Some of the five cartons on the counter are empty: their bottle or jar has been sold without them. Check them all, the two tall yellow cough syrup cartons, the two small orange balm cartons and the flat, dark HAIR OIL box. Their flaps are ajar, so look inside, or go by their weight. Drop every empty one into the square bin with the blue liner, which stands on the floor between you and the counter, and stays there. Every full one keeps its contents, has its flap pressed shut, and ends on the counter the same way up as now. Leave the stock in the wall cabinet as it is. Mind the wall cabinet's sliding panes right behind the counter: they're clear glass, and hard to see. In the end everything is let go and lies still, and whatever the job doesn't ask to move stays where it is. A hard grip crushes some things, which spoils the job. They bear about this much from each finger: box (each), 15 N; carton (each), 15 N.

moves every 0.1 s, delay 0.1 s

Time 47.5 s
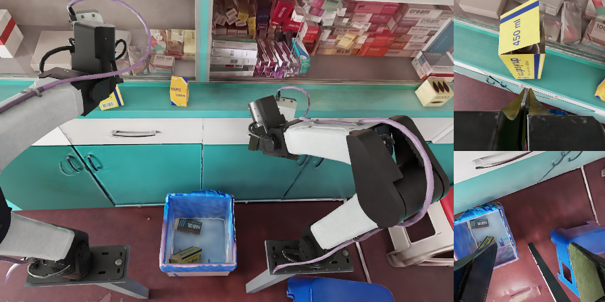C558 R557669361531574560594483471087 L436627381465544583593503538000

R518456516501494503500 L499491506506496500500
R507472509501494504500 L499494504505498500500
R501481506503495504500 L500498502
R497484506505496505500
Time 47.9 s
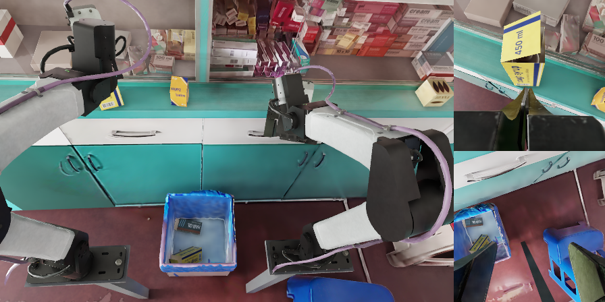C558 R564659364531575558595482474087 L436625382462539584591501540000

R496483509507498505500 L500503499
R496483510508499506500 L501503499
R496483511508499506500 L501503499
R497484510508499505500 L501502499
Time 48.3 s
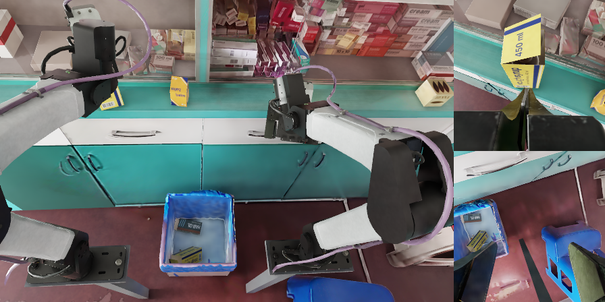C558 R564659363529577558596482477087 L436624383462537584591500541000

R497489509506500504500
R497494508504500502500
R498497507503500501500
R498497506
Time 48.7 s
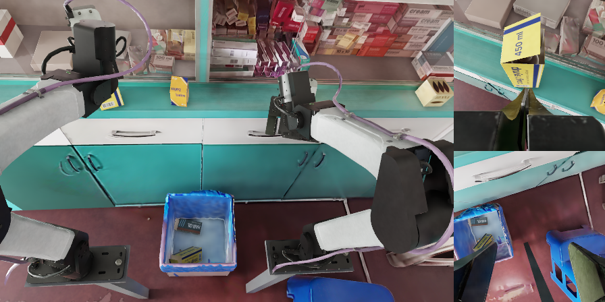C558 R564656364526575560596485477087 L436625383462538584591500541000

R499498505
R500499503
hold
hold
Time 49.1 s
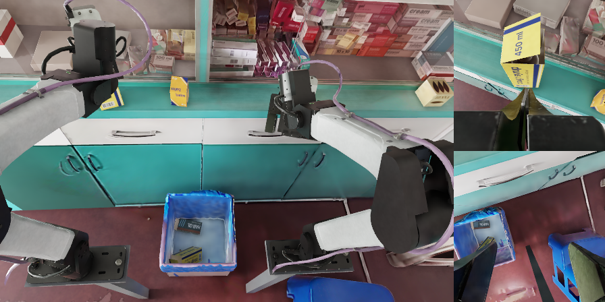C558 R563655366525574563596487476087 L436625383462538584591500541000

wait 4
L496494508
L491487515
L487483526
L483478533
L480483537
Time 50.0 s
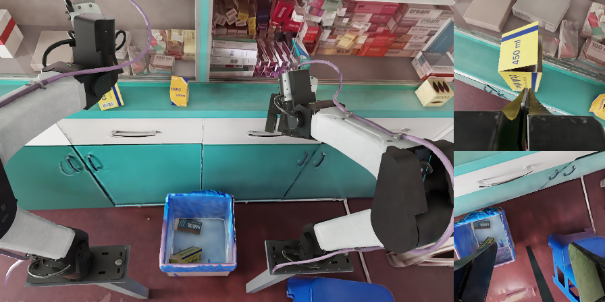C558 R563655366525574563596487476087 L435623387461538584591500542000

L480490538
L484498533498502500500
L487502527498503500500
L492506517499503500500
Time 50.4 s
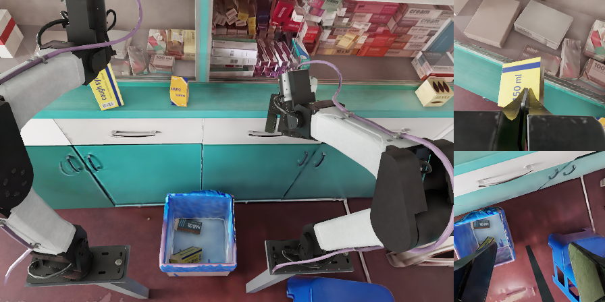C558 R564655366526574562596487476087 L430621397460538583590500543000

L494508511
L495509508
L495513507
L496517505
